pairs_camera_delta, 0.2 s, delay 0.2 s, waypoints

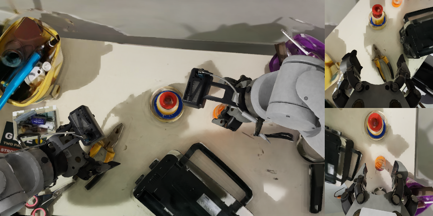R 123 -5 842, -36 7 93, 31 -93 19, 71. L -125 70 847, 63 -26 74, 54 82 -17, 102. Camera 925, 0 -20 -98

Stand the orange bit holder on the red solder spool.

R: position x=+14 y=+2 z=+2 rotation rx=-0.1 ry=+0.0 rz=+0.1 grip=+1 | L: position x=+0 y=+1 z=-1 grip=+1
